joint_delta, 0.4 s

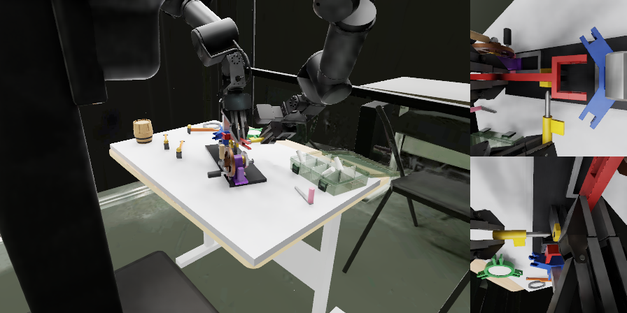R joints 111 -149 -61 -67 26 -31 -5, 382 -49 70, 1 73 -68, 27 66 70, 14. L joints 103 163 64 -107 -133 -43 17, 261 -64 109, -15 -37 -92, 93 -37 0, 10. Camera -279 -695 402, 59 71 -40, 77 -64 0

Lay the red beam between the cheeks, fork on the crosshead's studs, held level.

R500500500500500500500486 L518495512502477491511490
